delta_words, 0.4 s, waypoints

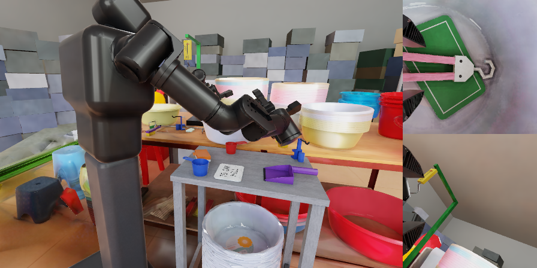R 266 86 992, -30 -54 78, 36 70 62, 61. L 138 286 1140, 44 89 13, 26 1 -96, 60. Camera 360, 0 28 96, 100 0 0

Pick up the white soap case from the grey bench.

R left 65 down 19 near 32 tipaway 7 ccw 3 tipright 26 close 1 L tipaway 0 open 1
